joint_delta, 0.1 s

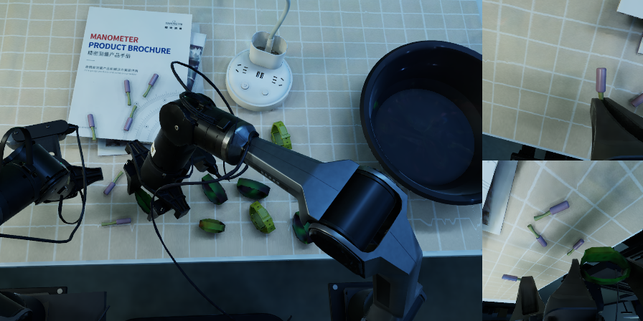R joints 52 116 -87 31 62 89, 181 94 83, -31 35 -88, -79 -61 4, 52. L joints -32 77 -35 19 47 -54, 211 241 62, 17 15 -97, 25 -96 -10, 5. Camera 5 -1 851, 31 -8 -95, -1 -100 9

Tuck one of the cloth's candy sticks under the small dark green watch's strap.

R488489461494471636490 L534460480394522813495
